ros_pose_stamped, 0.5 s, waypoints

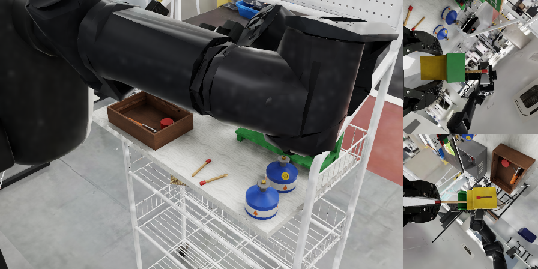R 375 -90 361, 30 93 -19, -62 35 70, 8. L 324 -45 282, -24 -97 3, -69 19 69, 52. Camera -295 -693 720, 61 55 -57, 67 -75 0
right_pose: {position: {x: 0.3754, y: -0.0904, z: 0.3610}, orientation: {x: -0.178, y: 0.752, z: 0.544, w: 0.327}}
right_gripper: {position: 0.0076}
left_pose: {position: {x: 0.3242, y: -0.0447, z: 0.2821}, orientation: {x: 0.604, y: -0.349, z: 0.197, w: 0.688}}
left_gripper: {position: 0.0521}

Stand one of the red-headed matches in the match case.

right_pose: {position: {x: 0.3735, y: -0.0733, z: 0.3610}, orientation: {x: -0.188, y: 0.734, z: 0.560, w: 0.335}}
right_gripper: {position: 0.0000}
left_pose: {position: {x: 0.3253, y: -0.0439, z: 0.2819}, orientation: {x: 0.605, y: -0.348, z: 0.196, w: 0.689}}
left_gripper: {position: 0.0114}
